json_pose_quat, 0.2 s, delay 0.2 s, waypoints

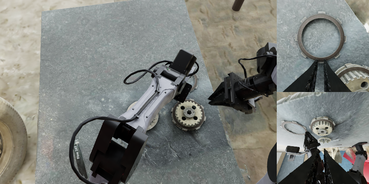R 329 -242 128, 15 61 -78, -96 26 1, 15. L 436 -168 15, 30 -27 -92, -66 -75 0, 16. Camera 58 34 808, 44 -8 -89, -17 -98 0
{"right": {"position": [0.329, -0.242, 0.128], "rotation": [0.260, -0.571, 0.751, 0.208], "gripper": 0.015}, "left": {"position": [0.436, -0.168, 0.015], "rotation": [0.074, 0.915, -0.347, 0.191], "gripper": 0.016}}

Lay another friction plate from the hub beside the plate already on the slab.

{"right": {"position": [0.330, -0.239, 0.124], "rotation": [0.257, -0.572, 0.750, 0.207]}, "left": {"position": [0.433, -0.166, 0.042], "rotation": [0.079, 0.914, -0.349, 0.192], "gripper": 0.029}}
